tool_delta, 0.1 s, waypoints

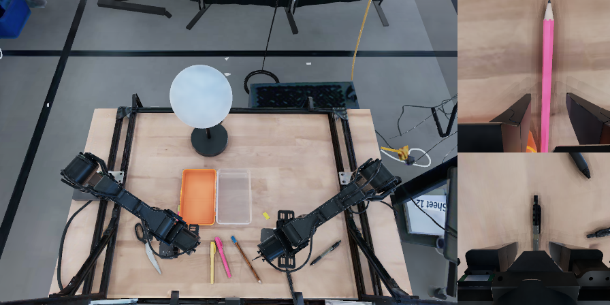R 185 1012 123, 3 100 3, -7 3 -100, 47. L -197 1011 145, -3 100 3, -100 -3 4, 30. Camera 1033, -1 91 41, 100 1 0

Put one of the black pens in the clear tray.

R500500504500500500499 L500500504500500500499
